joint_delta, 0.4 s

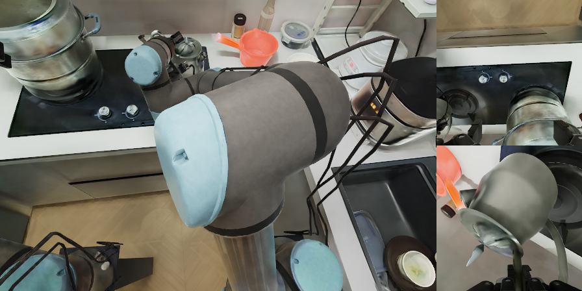R joints 115 -58 102 -190 -117 -19, 682 57 218, 86 -9 -50, -20 84 -51, 12. L joints 73 -127 112 -102 -82 -17, 367 347 424, 47 1 -88, -3 100 0, 87. Camera 42 -28 745, 44 -10 -89, -6 -99 8

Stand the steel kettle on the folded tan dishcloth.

R388379722376589445488 L500500500500500500501
